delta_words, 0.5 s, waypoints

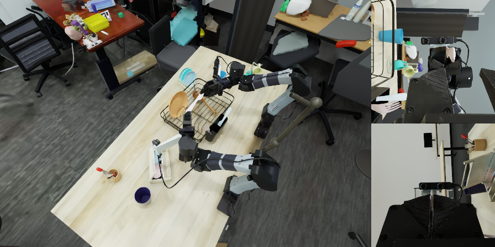R 82 776 698, -91 4 -40, 3 100 1, 2. L 10 768 536, 5 1 100, -1 -100 1, 47. Camera 1060, 0 84 55, 100 0 0

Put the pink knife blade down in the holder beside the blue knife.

R left 5 up 10 away 11 cw 3 tipleft 2 close 2 L right 0 open 1
